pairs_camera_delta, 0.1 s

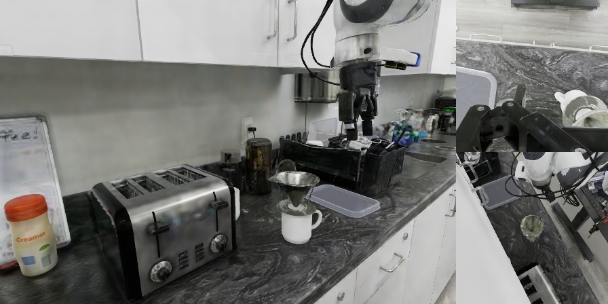R 307 -32 582, 11 99 12, -75 17 -64, 86. Camera 390, -3 -97 -24

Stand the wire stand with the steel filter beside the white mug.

position x=-26 y=+8 z=+26 rotation rx=-1.7 ry=-7.9 rz=+7.6 grip=-41
